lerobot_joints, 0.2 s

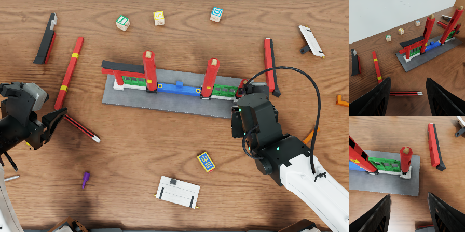R joints 26 73 38 -13 19 15, 324 -158 117, 69 -4 -72, 3 -100 8, 53. L joints 36 70 52 -45 57 59, 288 293 219, 70 -51 -49, -59 -81 -1, 54. Camera 31 37 885, 33 -1 -94, 1 -100 1
{"right_j1.pos": 25.7, "right_j2.pos": 73.4, "right_j3.pos": 37.6, "right_j4.pos": -13.2, "right_j5.pos": 18.6, "right_j6.pos": 14.8, "right_grip.pos": 57, "left_j1.pos": 35.8, "left_j2.pos": 70.2, "left_j3.pos": 51.9, "left_j4.pos": -45.3, "left_j5.pos": 56.8, "left_j6.pos": 59.2, "left_grip.pos": 59}

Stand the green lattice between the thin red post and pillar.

{"right_j1.pos": 22.0, "right_j2.pos": 74.9, "right_j3.pos": 46.3, "right_j4.pos": -23.0, "right_j5.pos": 10.4, "right_j6.pos": 10.7, "right_grip.pos": 58, "left_j1.pos": 35.8, "left_j2.pos": 70.2, "left_j3.pos": 51.9, "left_j4.pos": -45.3, "left_j5.pos": 56.8, "left_j6.pos": 59.2, "left_grip.pos": 58}
